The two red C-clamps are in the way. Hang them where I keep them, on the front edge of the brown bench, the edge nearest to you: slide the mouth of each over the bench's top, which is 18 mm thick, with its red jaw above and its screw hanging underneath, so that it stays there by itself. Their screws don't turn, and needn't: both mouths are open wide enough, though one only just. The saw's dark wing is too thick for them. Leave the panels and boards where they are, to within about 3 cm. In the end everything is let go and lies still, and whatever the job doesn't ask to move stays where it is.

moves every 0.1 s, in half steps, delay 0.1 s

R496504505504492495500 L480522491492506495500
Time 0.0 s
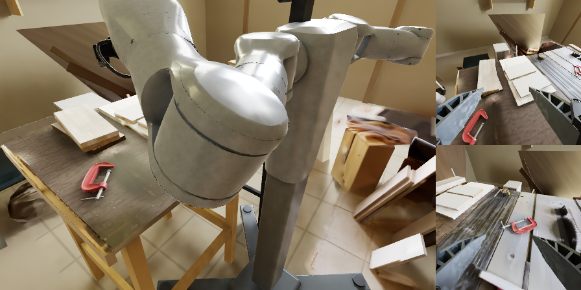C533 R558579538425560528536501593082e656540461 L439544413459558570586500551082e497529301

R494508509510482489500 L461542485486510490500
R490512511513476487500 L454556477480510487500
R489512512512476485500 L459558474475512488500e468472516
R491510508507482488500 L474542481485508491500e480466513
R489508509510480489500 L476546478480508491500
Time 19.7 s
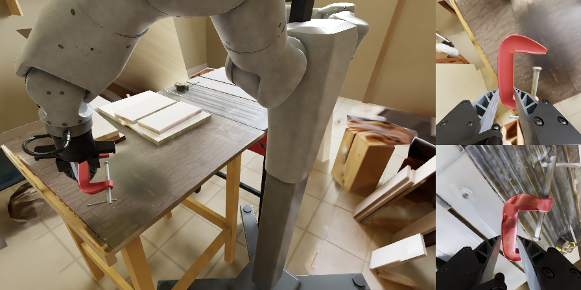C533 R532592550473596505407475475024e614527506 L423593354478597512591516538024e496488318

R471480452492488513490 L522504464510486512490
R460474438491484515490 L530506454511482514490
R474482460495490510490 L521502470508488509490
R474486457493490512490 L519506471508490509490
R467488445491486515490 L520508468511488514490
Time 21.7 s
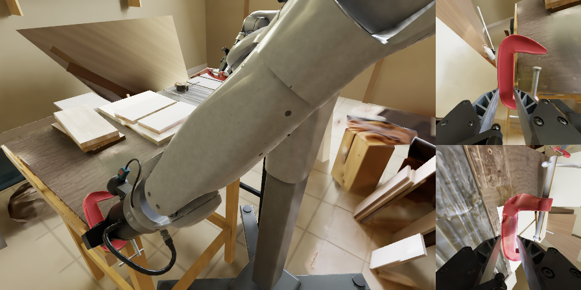C533 R502581500441571461443429458024e614530506 L443603325431570519552530580024e534494309

R471496438490486514490 L518514484507484515490
R465494425488484515490 L523520480508482516490
R478500448491488508490 L516514492507488510490
R479498449491488508490 L515516493507488510490
R472494439487484513490 L513516491507484515490
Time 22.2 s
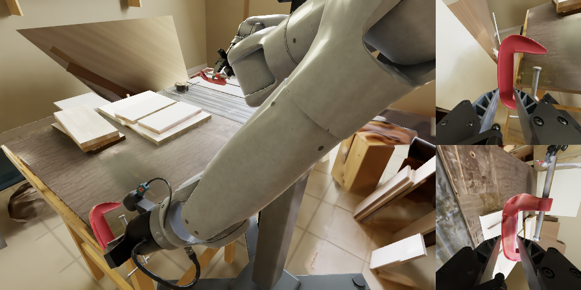C533 R495579487439561450455421459024e610531507 L447606321421561513538531587024e539500307

R468494425485482514490 L518522491510482515490
R481500448490488507490 L511514495507488510490
R481498448489486509490 L511516495505486511490
R473490436487484513490 L513516494505482516490
R470492424484482513490 L518524495508480516490
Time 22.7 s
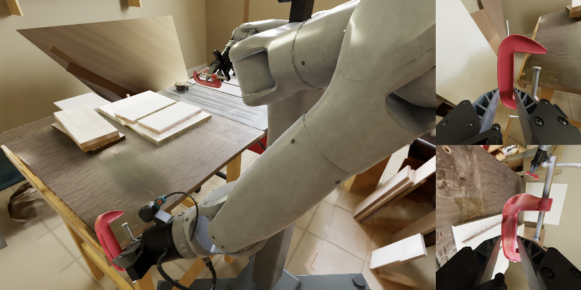C533 R488577474439549437469413462024e604533509 L450610318414550504522531593024e544509304

R482496450491488508490 L510514501507488510490
R483498452489488509490 L510516501507488510490
R475492440487484513490 L511518498505484516490
R472492428484482513490e446510504 L515524497507480515490
R485496455490488507490e466500503 L516528502509476518490
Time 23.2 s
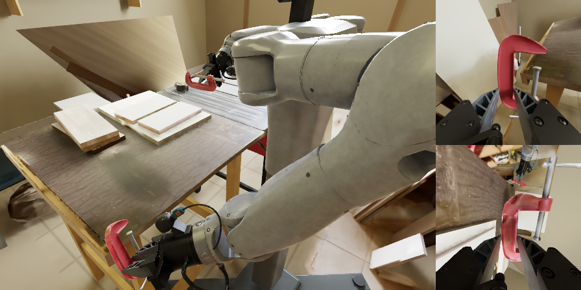C533 R482575460443536426483407468024e596537510 L454615316409540493505528596024e551523304

R496502483 L518532502511470524490
L518538505511468524490e553616534
R501500494 L515538509511468524490
R501500494 L512536511508470523490
L506532513508474519490
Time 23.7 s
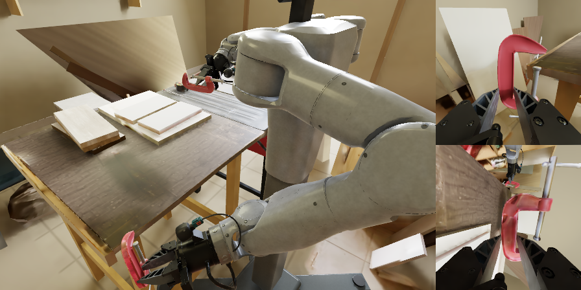C533 R481575456445533423486406470024e592537510 L459623316407522470475520595024e561546310

L503526512508480516490
L502520511506486513490
Re498486501 L501516509504488509490
Re497486502 L500510507503490508490
L498508508502492506490
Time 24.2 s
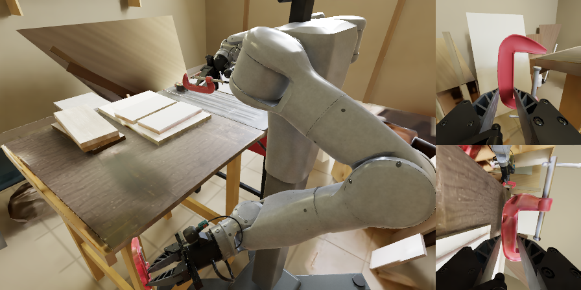C533 R481575456446533423486406470024e592536510 L460629318411514456458512590024e565562319

L499506506502494506490
L499506506502494506490
L499506506501494504490
L498506508501494504490
L499502506
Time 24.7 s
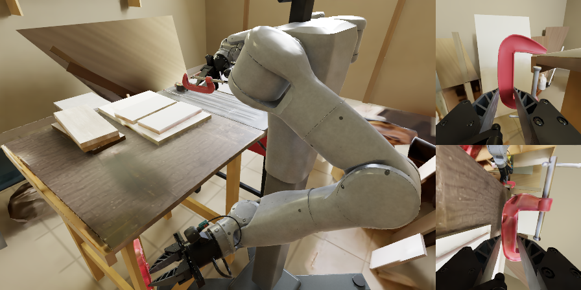C533 R481575456445533423486406470024e592535510 L460632319414511451452510587024e565568324

L498500504
L497496502
L497496502
L498496501
L498496501
L498496501
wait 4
L498498504497502499490
L498498508494502499490
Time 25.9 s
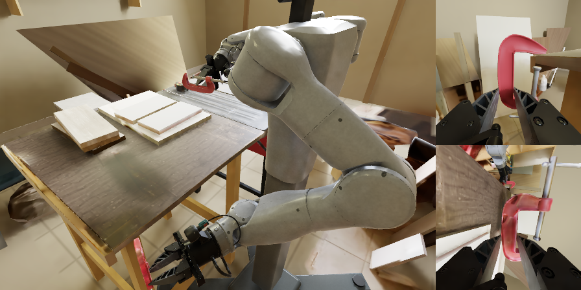C533 R481575456445533423486406470024e592535510 L460632319414510450451510587024e565569325

L500500507
L499500510496498498490
L499500510495498496490
L498500511498500497490
L501502504
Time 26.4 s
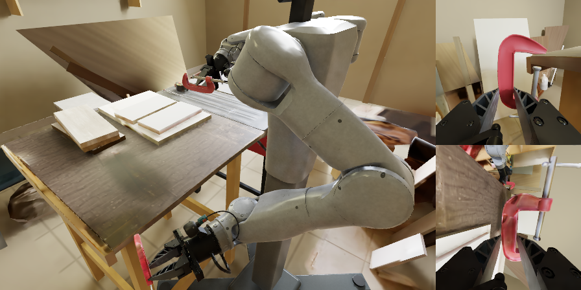C533 R481575456445533423486406470024e592535510 L460631321414509450452515586024e565570326

hold
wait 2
L497502507498500497490
L495502510495502496490
L493498512
L495498508496500498490
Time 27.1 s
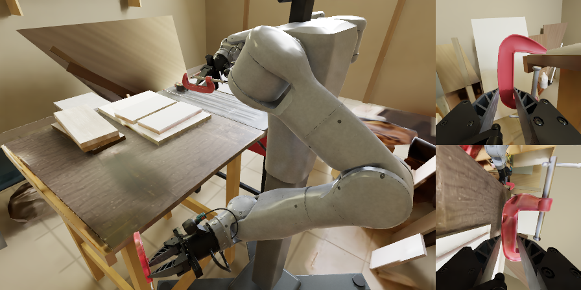C533 R481575456445533423486406470024e592535510 L459631323414510451453517586024e565571326

L496502505
L498504504
L500506500
L500506500503500501490
L498508504508500505490
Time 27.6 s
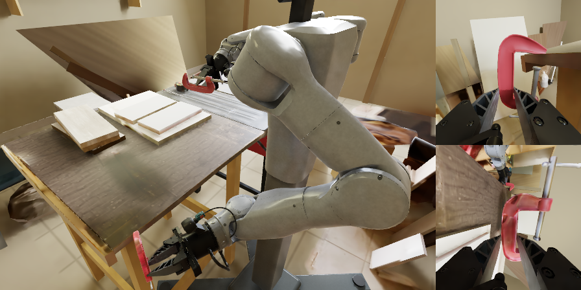C533 R481575456445533423486406470024e592535510 L459632323414510451453519586024e565572326

L495510508512500507490
L495510510512500507490
L495508510510500505490
L494506509509500503490
L492504510507500503490
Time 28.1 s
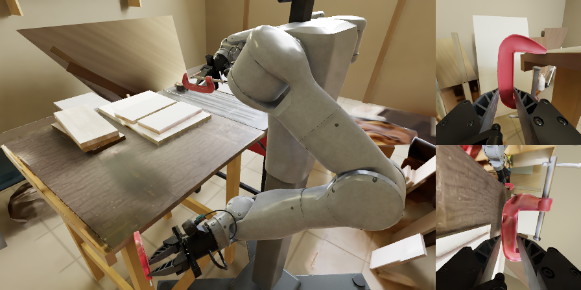C533 R481575456445533423486406470024e592535510 L458634325413510451452509587024e564573327

L492500510
L493498512
L493498514
L490498518503502501490
L488498522
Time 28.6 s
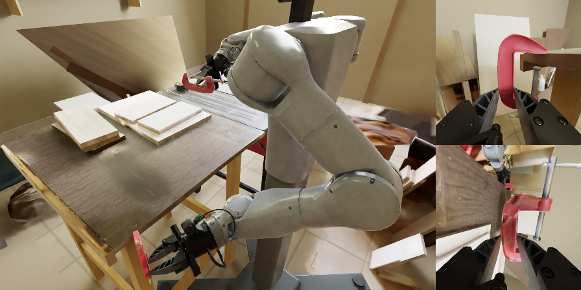C533 R481575456445533423486406470024e592535510 L457634326414510450450507587024e563574328

L486498526
L486500523502502503490
L489502517
L493502512
L497500509
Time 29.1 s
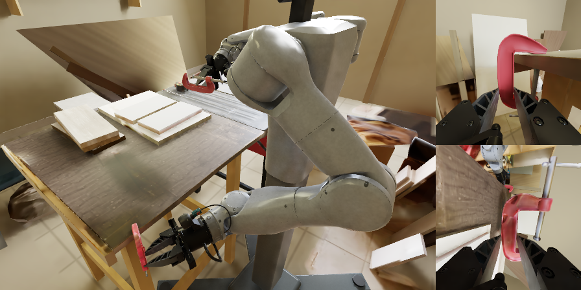C533 R481575456445533423486406470024e592535510 L455634330413510452452505588024e562577329

L497500509
L495500510
L493500512
L493500512
L493500512
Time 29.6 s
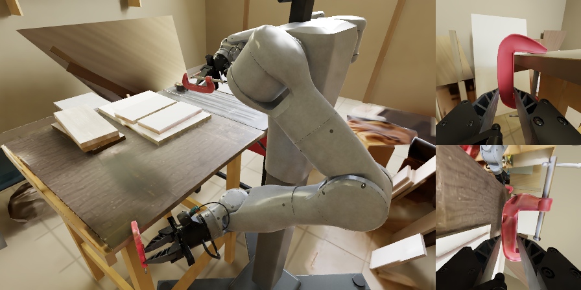C533 R481575456445533423486406470024e592535510 L454634332413510452452505588024e562578330

L495500508
L498500504
hold
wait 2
L501500502503500501515
L501500502503500501515
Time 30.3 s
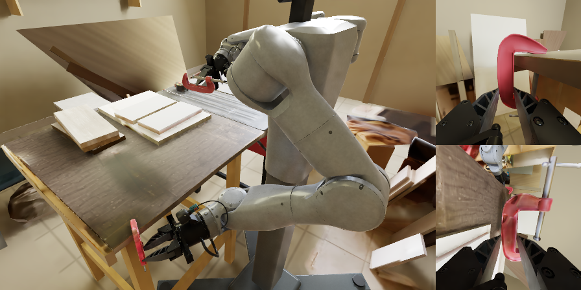C533 R481575456445533423486406470024e592535510 L453634334413510452452505587025e562579331

L500502500500500500512
L503504498
L502504499
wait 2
L509502506
L519500514
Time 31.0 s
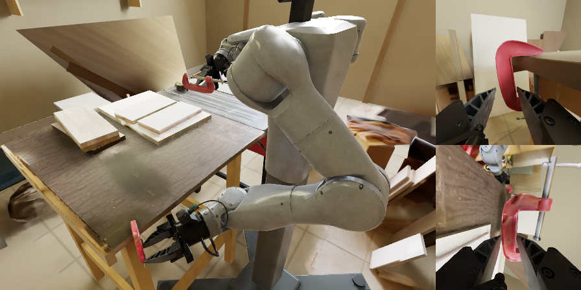C533 R481575456445533423486406470024e592535510 L453634334413510452452504588037e562578331

L532502520
L539502520
L553502501502502499500
L565500482
L549502480501502497500
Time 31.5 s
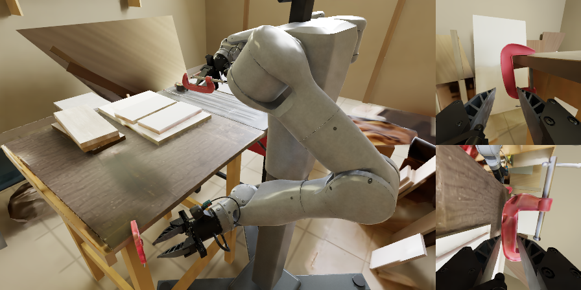C533 R481575456445533423486406470024e592535510 L461634337413510452452503588037e566576333

L529496500509514492500
L519486514518524488500
L516480518519530485500
L510478522519532485500
L506478524519532485500
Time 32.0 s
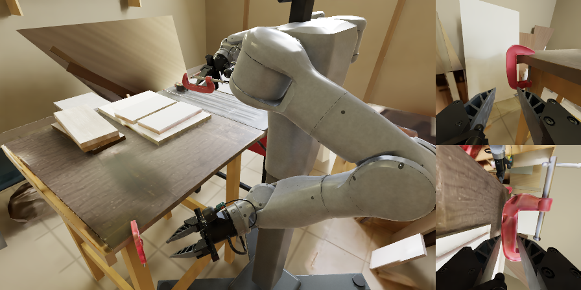C533 R481575456445533423486406470024e592535510 L469632338408523469467495594037e567559321

L507478526520532487500e464416440
L510476527520532487500e459416448
L511476524517530486500
L510476527517532486500
L510476527520532487500
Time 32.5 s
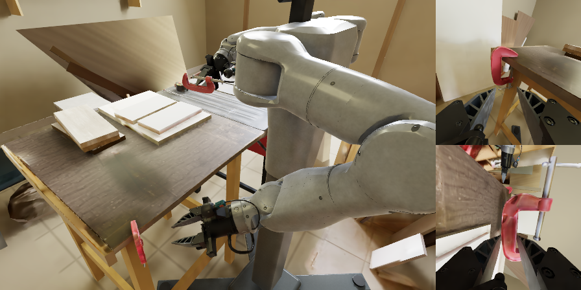C533 R481575456445533423486406470024e592535510 L471627345407538500491479597037e557538306

L511476528520532487500e448422479
L514476529520534487500e466428491
L511474521518530488500
L512476523517530486500
L508484516509520492500e482466502
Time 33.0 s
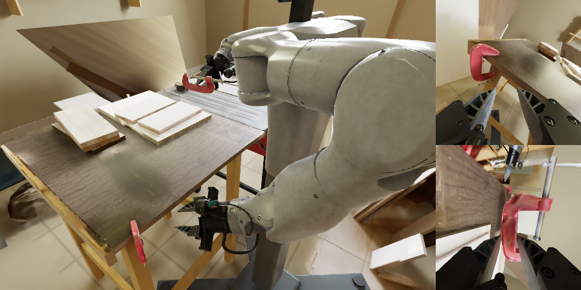C533 R481575456445533423486406470024e592535510 L474621352417545533514459590037e543521301

L505496504501508497500e510488505
hold
hold
hold
L503488515510512493500
L509476528518524488500
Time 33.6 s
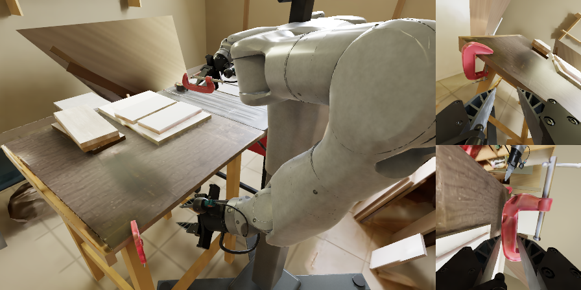C533 R481575456445533423486406470024e592535510 L475619354421546540519455587037e541517301

L512472533519530485500e469462504
L512474533519530485500e473468503
L506472534519528485500
L506472539519528485500
L507470543519530485500
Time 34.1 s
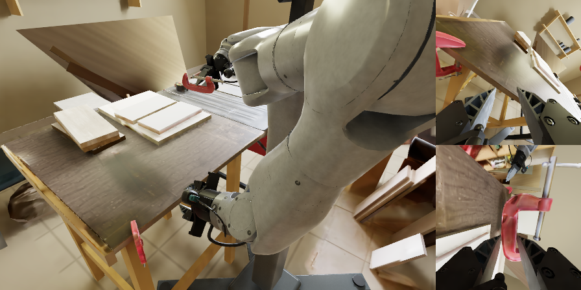C533 R481575456445533423486406470024e592535510 L477612363440544567531436570037e532509301

L506472546520530482500
L504470550520528482500
L504468554518528484500
L503466560520530482500
L504464564521530481500
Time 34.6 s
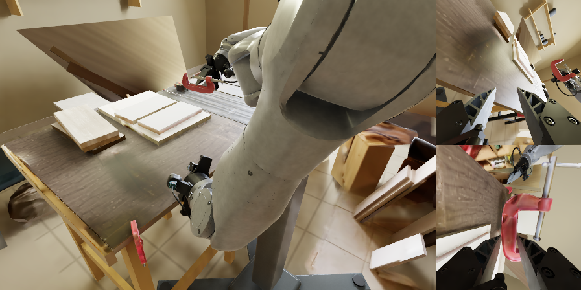C533 R481575456445533423486406470024e592535510 L479603376466538586534420548037e523507301

L504466564520528482500
L505466563518526484500
L504476543511518491500
L503476546511516491505
L505470559516520485505
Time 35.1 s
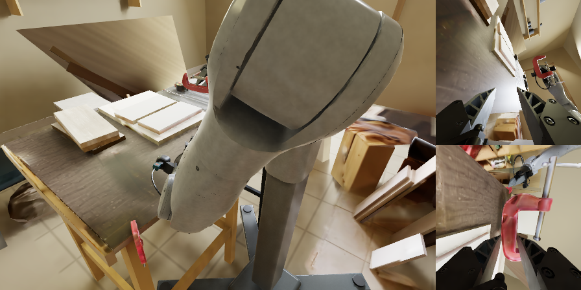C533 R481575456445533423486406470024e592535510 L480596390490527596530409529038e512511300

L506472553514518489500
L506474553512518490500
L508470559515520486500
L507472555514520489500
L505474556515518490500
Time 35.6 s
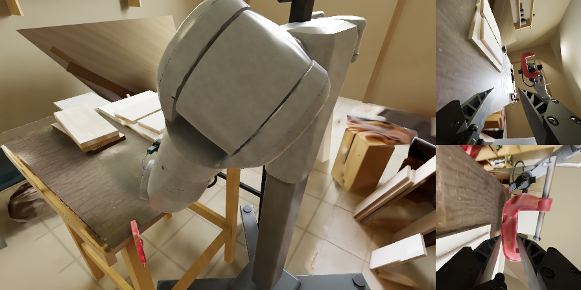C533 R481575456445533423486406470024e592535510 L481588404508515598522403513042e502518301

L505472563517520486500
L507476555516518487500
L507478555516518487500
L508478564519522485500
L508484552515518490500
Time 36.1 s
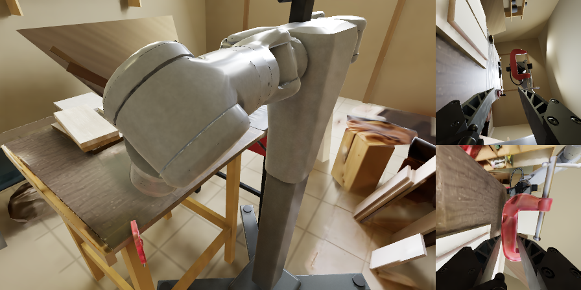C533 R481575456445533423486406470024e592535510 L482582418524499597510401496042e487527306

L506490553517518489500
L503488563522522483500
L506496546514516489500
L505504544513516491500
L498504549520518487500
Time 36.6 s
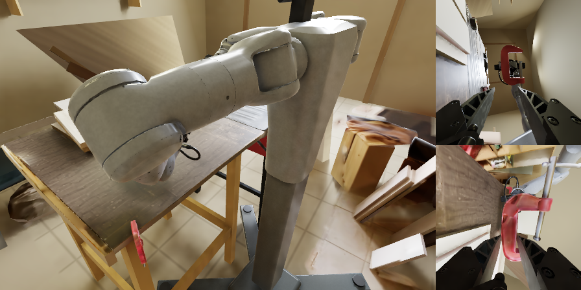C533 R481575456445533423486406470024e592535510 L483579431537481591498402480042e470536319

L504506543515516490500
L510506534507508496500
L512498530505504497500
L513496527503504498500
L511496524502504496500
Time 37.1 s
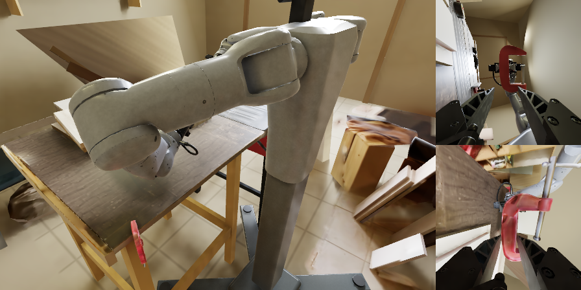C533 R481575456445533423486406470024e592535510 L484578440543470585490405471042e461543331

L508498519
L508498516502502499500
L506500513
L505500511502502499500
L505500511
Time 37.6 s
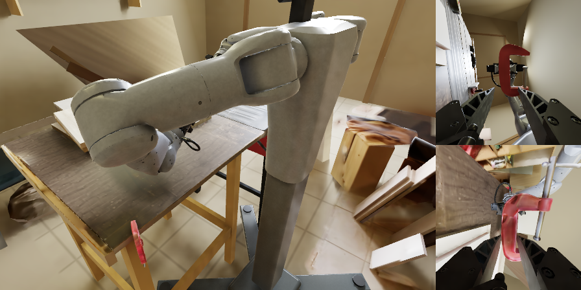C533 R481575456445533423486406470024e592535510 L485577444544468584488405470042e459544335

L505498511
L505498511502502499500
L504498507
L502500503
hold
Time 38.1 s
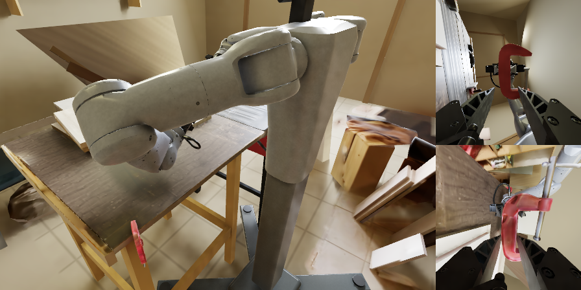C533 R481575456445533423486406470024e592535510 L486577446545466583487406469042e458545337

hold
L511496514498506501500
L518492524497512502500
L518488524498512504500
L513490520
L510492520
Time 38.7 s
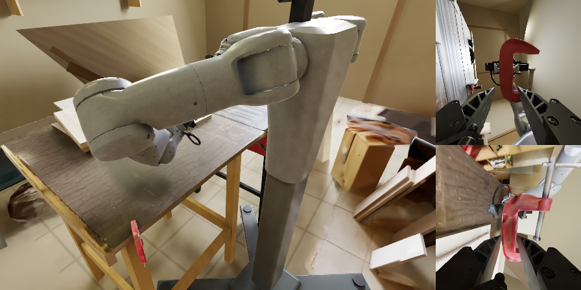C533 R481575456445533423486406470024e592535510 L489576450550469581487405471042e457545340

L511492517
L510492512
L507494507
L504496507
L505496508
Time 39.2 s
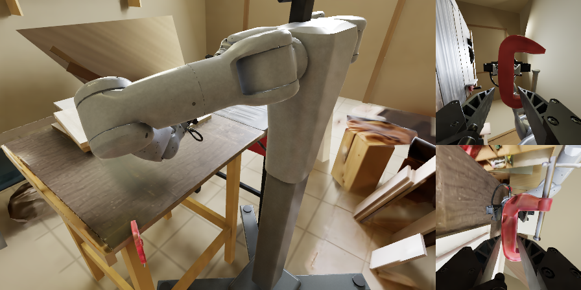C533 R481575456445533423486406470024e592535510 L491575453551469580487405471042e456546342

L507494510
L507494510
L504496507
L504496502500500500460
L501498502500500500460
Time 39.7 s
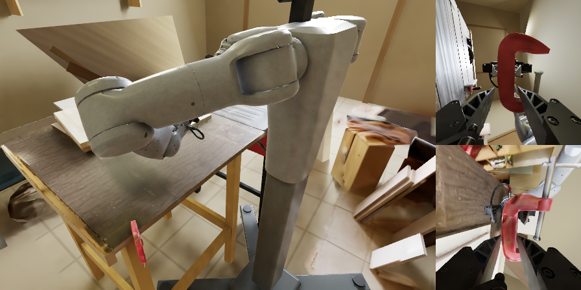C533 R481575456445533423486406470024e592535510 L492574454551469580487405471042e456546343

L500498500501500502472
L500498500501500502476
L500498500501500502476
L500498500500500500476
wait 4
R500500500500500500521
R500500500500500500521
R500500500500500500517
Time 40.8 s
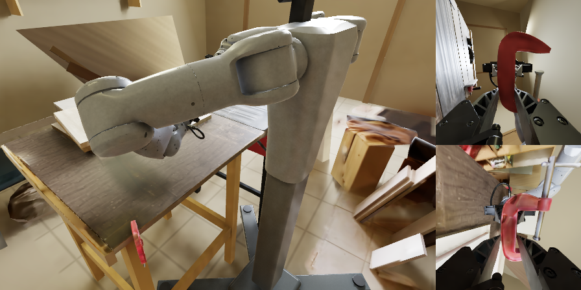C533 R481575456445533423486406470034e592535510 L492574455551469580487405472024e456546343

hold
hold
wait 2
R517492522 L486508475499498503490
R531484544 L472516449496496505490
R524484544 L473516458495496503490
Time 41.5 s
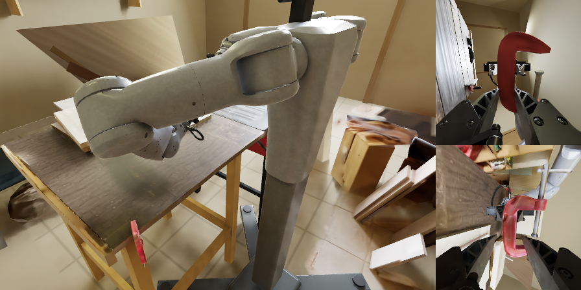C533 R483574457446532422486406470043e593535510 L491575451551470581488405472024e457545340

R527484545 L482506462490492511490
R538480551 L489504454486488519490
R535482554 L486500457487486516490
R537482553 L488506448485484517490
R542482554e528442491 L487512437484480523490
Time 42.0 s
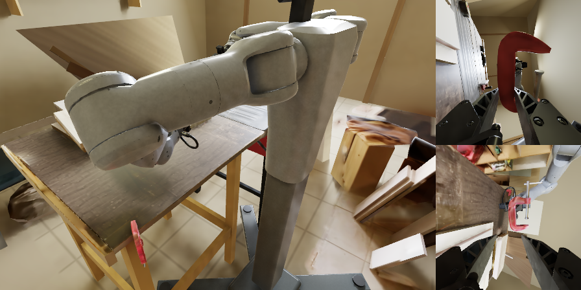C533 R492569468446532422486406470043e602532509 L487577440546485587502402482024e465538325

R529488541e515438493 L488508453488484515490
R524488537 L489510454492484513490
R525484534 L491522442488482518490
R521490529 L488522446488482515490
R508492516 L490522447490482514490
